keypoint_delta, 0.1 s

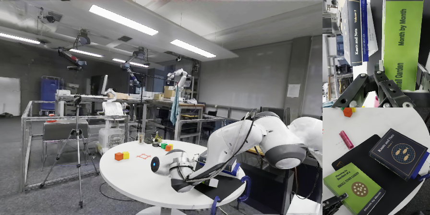R 221 457 916, 67 40 62, -26 91 -32, 48. Camera 549, 1 7 100, 100 -8 0

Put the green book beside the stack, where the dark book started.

R499502500489540485509467510
